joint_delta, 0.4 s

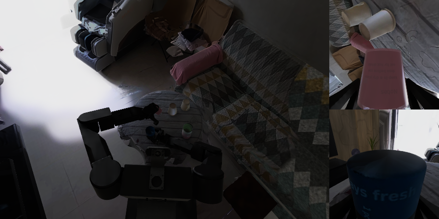R joints -33 17 81 -69 -36 7 -27, 392 97 55, 39 92 1, 92 -39 1, 65. L joints 70 -33 -92 95 -21 -35 -21, 524 66 176, 63 -41 -66, -29 66 -69, 62. Camera -105 -36 1234, 51 3 -86, 4 -100 0

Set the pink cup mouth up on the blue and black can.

R500500500500500500500498 L553441423643355488532498
